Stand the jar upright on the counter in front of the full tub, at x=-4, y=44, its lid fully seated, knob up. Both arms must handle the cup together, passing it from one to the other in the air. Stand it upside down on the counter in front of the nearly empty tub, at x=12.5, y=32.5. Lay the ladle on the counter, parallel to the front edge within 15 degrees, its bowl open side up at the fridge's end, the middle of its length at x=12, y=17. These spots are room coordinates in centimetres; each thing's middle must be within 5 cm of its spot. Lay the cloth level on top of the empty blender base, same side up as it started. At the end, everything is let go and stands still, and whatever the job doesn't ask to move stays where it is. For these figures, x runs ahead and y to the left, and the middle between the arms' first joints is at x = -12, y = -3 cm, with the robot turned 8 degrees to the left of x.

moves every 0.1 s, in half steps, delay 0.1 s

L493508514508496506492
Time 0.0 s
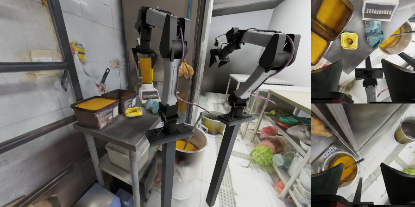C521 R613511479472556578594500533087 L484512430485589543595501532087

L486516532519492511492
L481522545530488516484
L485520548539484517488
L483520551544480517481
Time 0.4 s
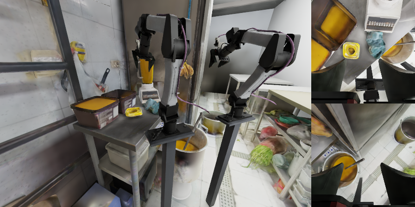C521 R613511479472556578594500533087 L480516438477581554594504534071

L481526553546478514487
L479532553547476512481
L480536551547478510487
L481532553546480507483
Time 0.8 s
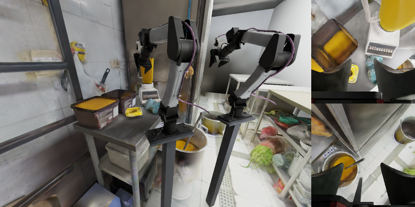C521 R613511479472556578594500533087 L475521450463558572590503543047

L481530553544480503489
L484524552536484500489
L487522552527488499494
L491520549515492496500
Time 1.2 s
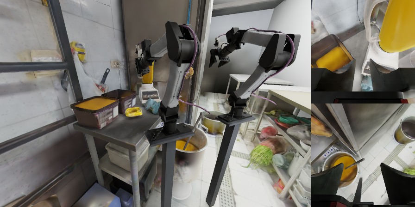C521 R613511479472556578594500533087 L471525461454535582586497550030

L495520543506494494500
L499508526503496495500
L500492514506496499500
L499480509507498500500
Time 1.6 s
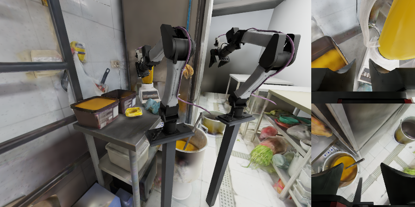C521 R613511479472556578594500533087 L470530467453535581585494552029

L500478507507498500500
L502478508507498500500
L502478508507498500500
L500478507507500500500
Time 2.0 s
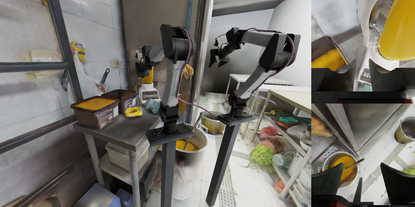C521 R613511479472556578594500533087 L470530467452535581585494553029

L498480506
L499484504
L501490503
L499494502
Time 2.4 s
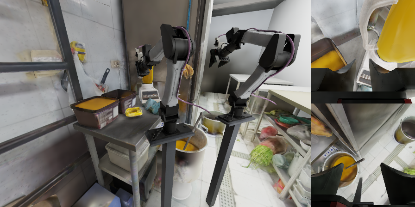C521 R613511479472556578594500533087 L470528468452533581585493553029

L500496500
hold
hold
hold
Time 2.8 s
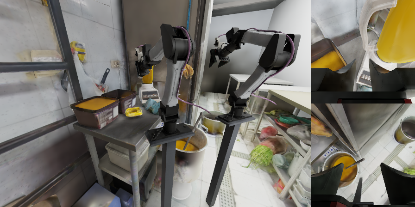C521 R613511479472556578594500533087 L470527468452532582585492553029

L496500507500498500500
L494500515500496500500
L490500529500494500500
L487506537498494499500
L482508541497494501500
L479506541497494501500
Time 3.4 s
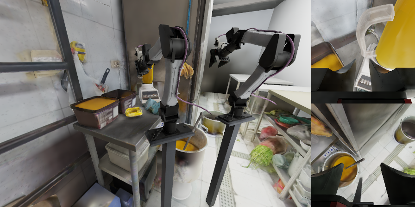C521 R613511479472556578594500533087 L468527473451532581584492554029

L478506543
L476506542
L478508536
L479508531
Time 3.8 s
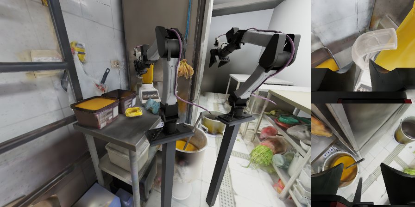C521 R613511479472556578594500533087 L465527480450532580583493555029

L485506519498498499471
L492508509498498499471
L498512506497500501486
L496514502493500503487
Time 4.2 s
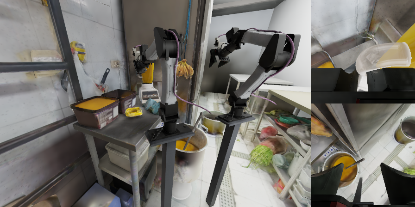C521 R613511479472556578594500533087 L463526483449531580582490556014

L496516502493500503487
L498514503493500503487
L498508503497500501490
L496502502501498498490
L499490502506496494490
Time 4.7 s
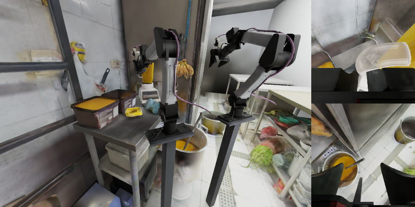C521 R613511479472556578594500533087 L463526483449532580582490556014

L497480501509494490490
L497466501512494489490
L499450502515494488490
L501432503516496491490
L502414504517496492490
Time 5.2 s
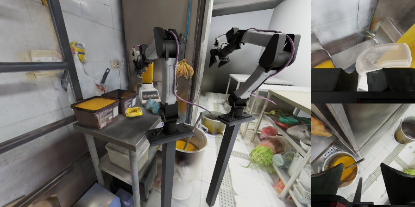C521 R613511479472556578594500533087 L462526483449535578581489558014

L502404504519498496490
L501394503523498498490
L501396503527498499490
L501398506529498500490
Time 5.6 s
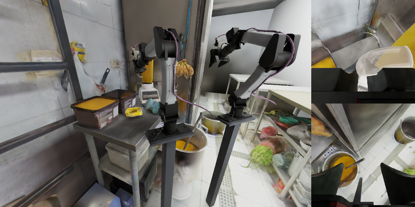C521 R613511479472556578594500533087 L463526482449540576580489559014

L501398506531498501490
L501398506531498501490
L501398506531498501490
L501398506531498501490
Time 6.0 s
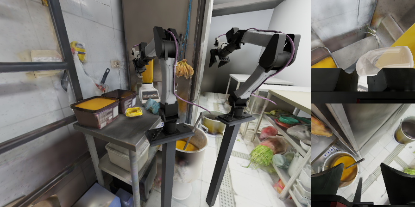C521 R613511479472556578594500533087 L463526482450541576580489559014

L501400506531496501490
L501404506531496501490
L502408504529498500490
L503416502526498501490
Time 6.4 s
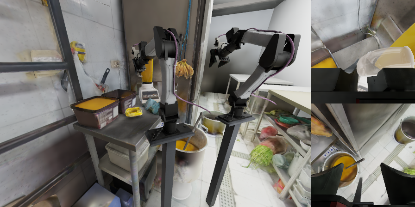C521 R613511479472556578594500533087 L462524483449539577580489559014

L503430499522498500490
L503444495519498501490
L503454495514498500490
L504472493508500498490
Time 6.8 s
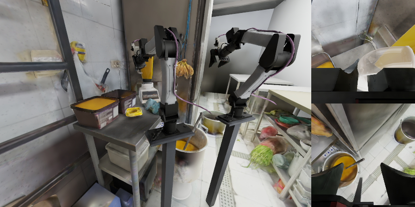C521 R613511479472556578594500533087 L462516484448532579579484559015

L503496495
L501518498
L501528503492502497490
L502530504491502499490
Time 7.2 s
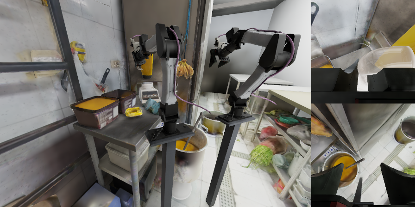C521 R613511479472556578594500533087 L462510483447528580579481559015

L502528504492502497490
L502524504494502498490
L501522506496502499490
L501522506
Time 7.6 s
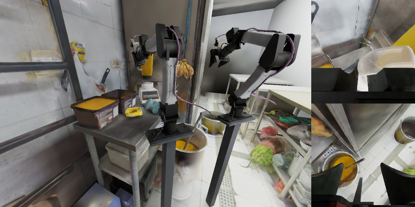C521 R613511479472556578594500533087 L462511483447529580579482559015

L501522503
L501522503
L501524481
L501526460496498499490
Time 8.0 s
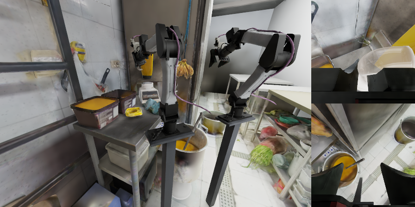C521 R613511479472556578594500533087 L463511483448528580579482558015

L500526435494498498490
L499508415497496501490
R477506487500490500500 L502480400502494504490
R456512475498478499500 L506464391508494506490
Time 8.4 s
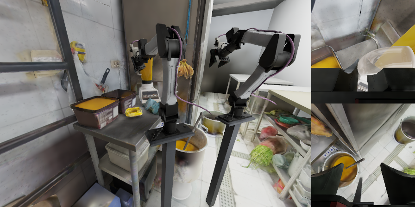C521 R613511479472556578594500533087 L462520475447535577578484561015

R438518463498468499494 L510464381509496504490
R431518456501462498494 L511480377507498504490
R416520446501454498492 L508500377502498501490
R405522441501448498495 L508518380497498501490
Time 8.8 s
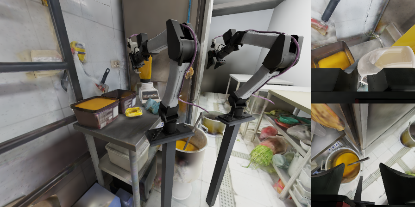C521 R604514474462558572588501547081 L461514456443529577576483563015

R394526436499442497492 L505530385496498499490
R389528432499438497495 L503536389494498498490
R384528432501436498492 L501538392
R383530431503438499495 L497540397495500497490
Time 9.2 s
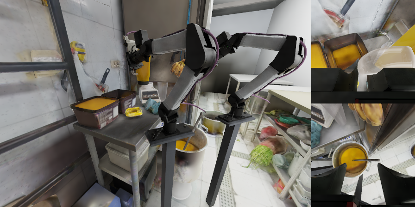C521 R586519463443560556570501571072 L460515435438528573572483568015

R383534431501440498492 L497546401495502497490
R386540430498442496495 L497554408495504497490
R387542431498446496493 L494566412493506493490
R387542431498450496495 L492574415492508490490
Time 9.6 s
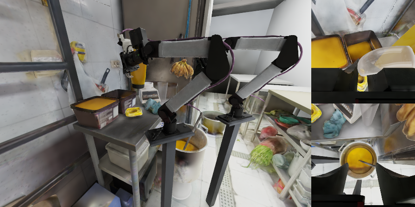C521 R566524452428560535544500590063 L455516414430525567566485574015

R389544432499454497493 L489580420493510488490
R391544433499456497500 L489582423495512487490
R392548434499462494495 L493584425497514486490
R391548436499464494500 L492584430500516486490
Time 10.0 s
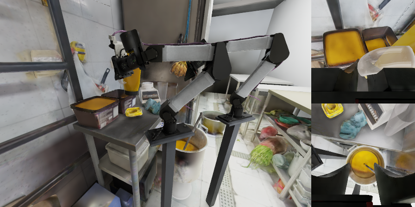C521 R547532442423562515520501598056 L449522395424526560559489580015

R389544439502466497495 L491590431502516482490
R387532443503470499500 L490594433505516482490
R381520444505470503494 L492594437507516483490
R378514444506470506500 L495592443510516482490
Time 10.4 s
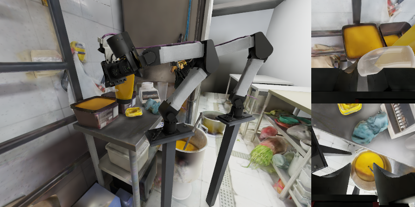C521 R529543431425566499502503600050 L444528377420528553553492584015

R379518447504470505495 L500594457513516485490
R379520447505470503500 L502588465515518486490
R379522447504472505500 L508588477519516486490
R378520444503472507500 L512594486520516485490
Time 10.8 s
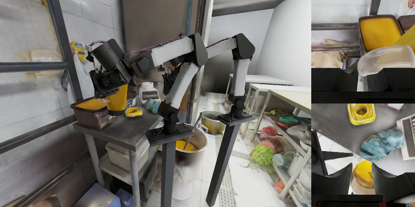C521 R511551423428568490489502599045 L439536361418531547549496587015

R379522447503474507500 L516590498522516486490
R379522450502476508500 L522594510526516484490
R386522454500480507495 L528594523528516483490
R394522457500484507495 L530590530530516484490
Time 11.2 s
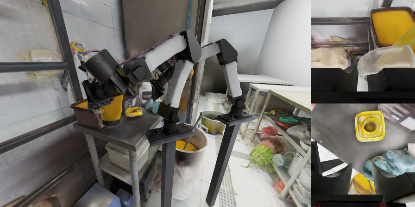C521 R492558416429569483479502598044 L436544352416532543545499589015

R408518465500488507500 L531584536530516484490
R421518466501490506500 L533582537531516482490
R430516472501492503500 L534572542531518482490
R431516473501494503500 L535562548531520482490
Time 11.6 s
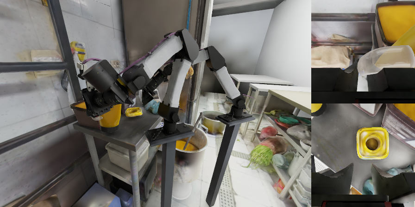C521 R478564412429568480475501597040 L435549349414532541543500590015

R453508480499496504500 L535554552530520484490
R473502487 L535550552530520484490
R485494490 L535550552530520484490
R485488490 L536550553530520484490
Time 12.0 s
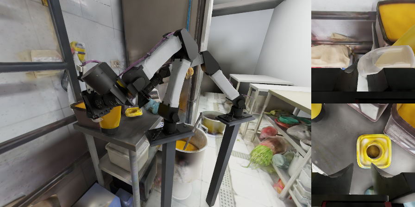C521 R473567411430568479473502596040 L435551349415533541543499590015

R487490491 L533542551528518487490
R487490491 L524520543522518493490
R490494491 L510498531516514501490
R493500493 L504486522511512505490
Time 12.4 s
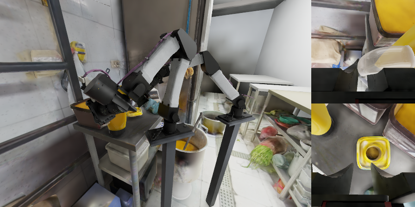C521 R472565410429567479473501596040 L439558353419536546545487588015

R496504495 L502486518508510506490
L503490514508506503490
L502494508504504501490
L501498503
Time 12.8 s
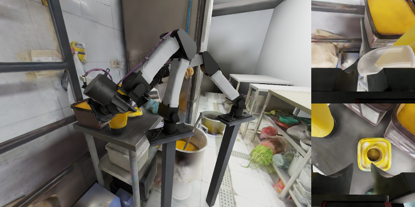C521 R471566410429567479472501596040 L439557355420533551549486586015

L500498500
hold
hold
hold
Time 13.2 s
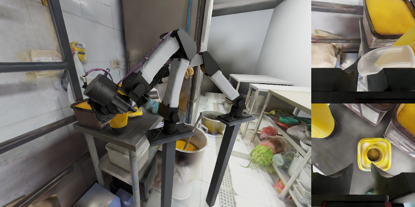C521 R471566410429567479472501596040 L440557356421532552550485585015

hold
L497498498
L497498498
L497498498
L497498498
R494506498 L497498498
R488514497 L497498498
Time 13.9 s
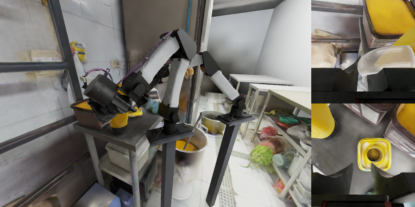C521 R471565410429567479472501596040 L440557356421533552550484585015

R481526492 L498498496
R478536490 L498498496
R479542488 L497496498
R479540488 L498496499
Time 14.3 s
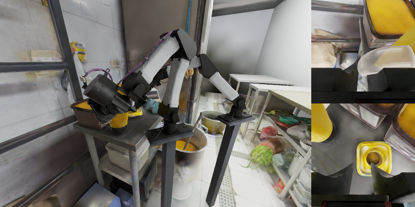C521 R467569409428566478472501596040 L440557356421533552549484586015

R486536493 L498496499
R491532496
R496530499
R500532500
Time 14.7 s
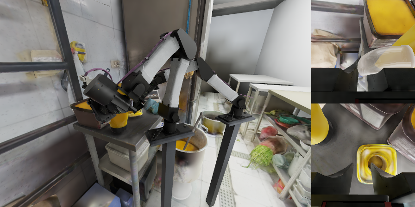C521 R465574408428566478472501596040 L440557355421533551549485586015

R504538501
R510544500502500494500
R516552498501500491500
R518558498502500489500
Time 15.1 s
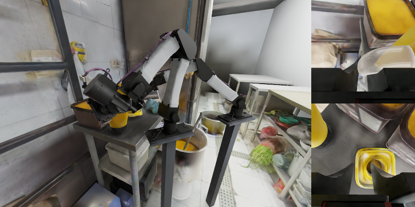C521 R463574408426563478472500596040 L440556355421533551549485586015

R518554498502500489500
R518546498502500489500
R518538498501502491460
R517534500501502491460
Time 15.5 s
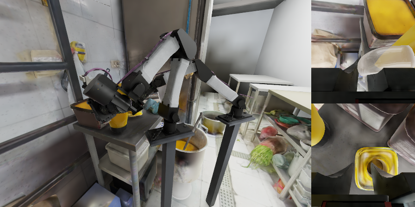C521 R463577408426564478472500596030 L440556355421533551549485586015

R517534500501502491482
R515528506503502492500
R514526505503502492500
R515526506503502492500
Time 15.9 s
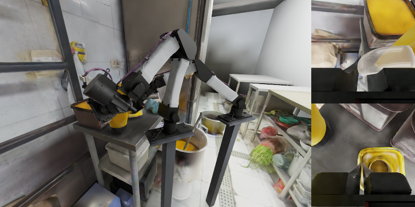C521 R463578407427564477471501596004 L440556355421533551549485586015

R514524505503502492497
R514524505503502492497
R514524505503502492497
R514524505503500492497
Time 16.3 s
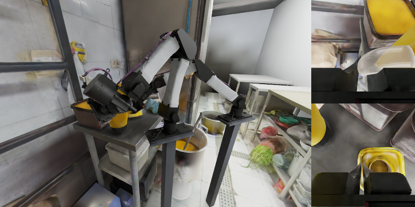C521 R463578407426564477471501596004 L440556355421533551549485586015

R514522505500500493497 L502500508
R514522505500500493497 L502500516
R518506510500502493497 L507500526501500503490
R521490512500502493497 L510500538
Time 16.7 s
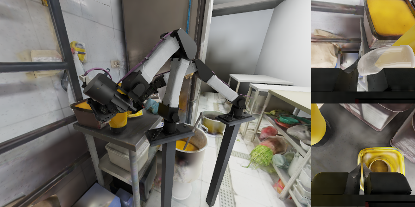C521 R463578407426564478471500596004 L439556356420532551549486586015

R525464517500502493497 L519512547506500499490
R528440519 L526526551509498494490
R524414521493506500497 L522536542510496492490
R517392528487510508497 L519538532508494491490
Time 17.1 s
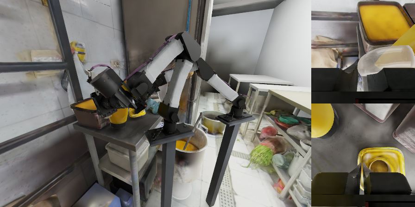C521 R468578407432570478472502596004 L439553362420528553552489585015

R513370535474522514497 L515542517506494492490
R508350539462532520497 L513546509503492492490
R503332536450542527497 L512546503501492491490
R497322529441546530497 L511548502501494491490
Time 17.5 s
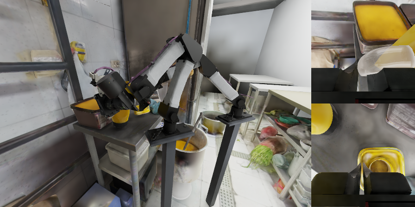C521 R474575413433571481485512598004 L440555365420526554552487584015

R498322528434546533497 L511546502501494491490
R499330526430546532497 L511544502502494489490
R503336528427544533497 L512542503501494488490
R504336529425542532497 L511540502501494488490
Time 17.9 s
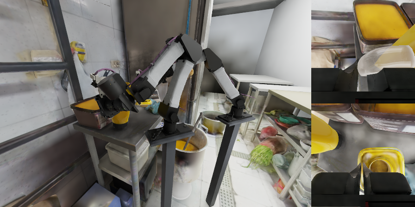C521 R475562420421560484509538592004 L440556365420526554552488584015

R504332529426540535497 L511538502501494488490
R505326532425538539497 L511538502502494489490
R505322535424534541497 L509534501501494491490
R510322538423530542497 L506522499502496494490
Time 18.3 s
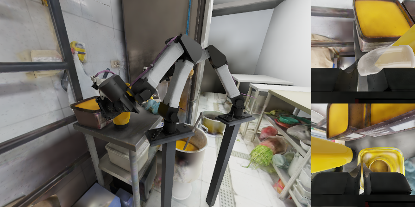C521 R476550426412545488525567570004 L441559365420528553551486585015

R514322541424526545497 L501506498
R518324541425522546497
R524322540424518548497
R528322541426514549497
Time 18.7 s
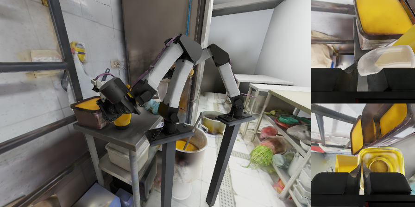C521 R476537435404526494522590537004 L441560365420530552549484586015

R532322538428510550497
R535326538429506551497
R538338530439500548497
R539350524446498544497
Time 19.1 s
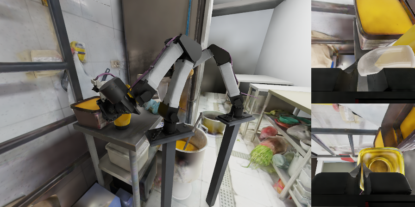C521 R478523443400504501504600502004 L441560365420530552549484586015

R534372511466494533497
R526390501482494527497
R523398494494494523497
R523402491503494521497
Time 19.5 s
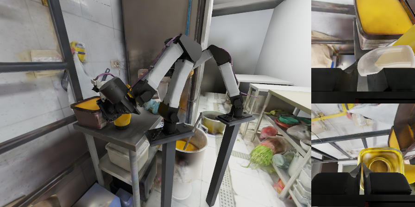C521 R479518447400496503496598482004 L441560365420530552549484586015

R523404491505494521497
R523406491505494521497
R521412495507496519497
R515434496505496513497
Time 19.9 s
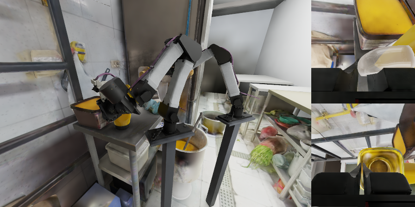C521 R481513446400492502492598481004 L441560365420530552549484586015

R506462499504498508497
R498482499
R497492501
R497494501
